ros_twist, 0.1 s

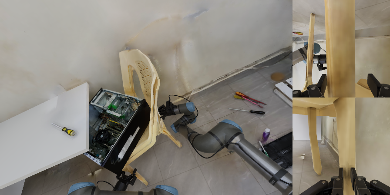R 798 280 275, 19 98 -11, 98 -18 8, 17. L 394 493 267, 88 -44 -19, 43 90 -9, 76. Camera -2 -10 1349, 66 24 -71, -5 -93 -35

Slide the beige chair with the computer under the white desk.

right_twist: {linear: {x: 0.000, y: 0.000, z: 0.000}, angular: {x: 0.00, y: 0.00, z: 0.00}}
right_gripper: {position: 0.016}
left_twist: {linear: {x: -0.004, y: 0.000, z: -0.002}, angular: {x: 0.01, y: 0.01, z: 0.09}}
left_gripper: {position: 0.076}
